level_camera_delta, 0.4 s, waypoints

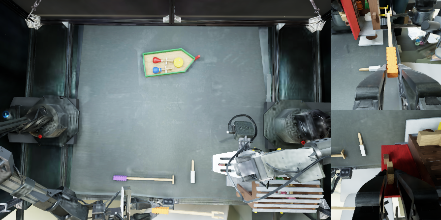R 184 652 -126, -1 99 -16, 100 0 -5, 9. L -45 679 -267, 96 26 -4, -4 0 -100, 16. Camera 870, -2 100 7, 100 2 0

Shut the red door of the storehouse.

R496499482496461499496 L500500500500500500484
